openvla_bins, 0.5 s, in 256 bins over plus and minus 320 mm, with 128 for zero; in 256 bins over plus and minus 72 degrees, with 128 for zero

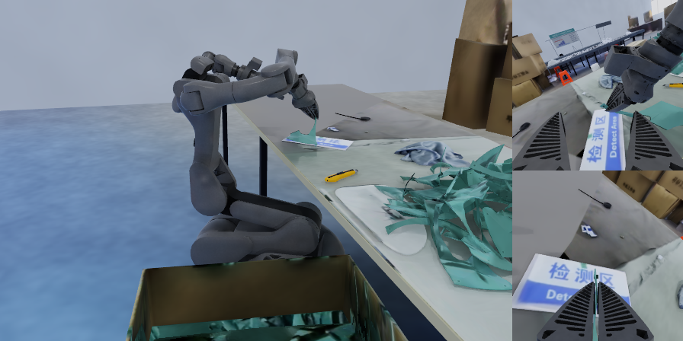R 278 -251 2097, 49 50 71, 86 -16 -48, 5. L 138 -373 2113, 92 39 -7, -30 58 -75, 119. Base. Camera 619, 0 -94 -34

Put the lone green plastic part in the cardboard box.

127 112 127 147 125 140 0 128 128 128 128 128 128 253 128 128 128
